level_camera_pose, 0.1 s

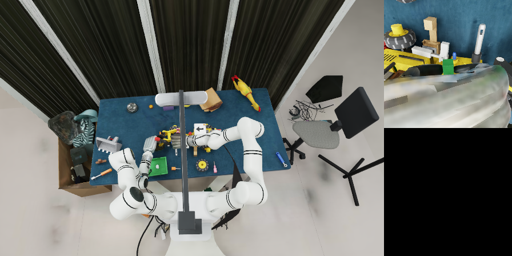R -57 1229 530, 23 94 27, -97 25 -4, 15, tips -5 93 116, -20 109 146, -18 82 83, -33 77 73, -53 77 67. L -178 1302 555, 72 63 31, -26 -16 95, 8, tips -6 99 128, 14 107 155, 19 77 104, 39 77 99, 54 76 80. Camera 1356, 0 89 45, 100 0 0
R486807382523594527403525496015t500500500i500500500m500500500r500500500l500500500 L456825389572563531474484595008t500500500i500500500m500500500r500500500l500500500

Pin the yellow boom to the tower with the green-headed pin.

R486808382523594527403525496000t500500501 L456825389572563531474484595000t500500501i500499500
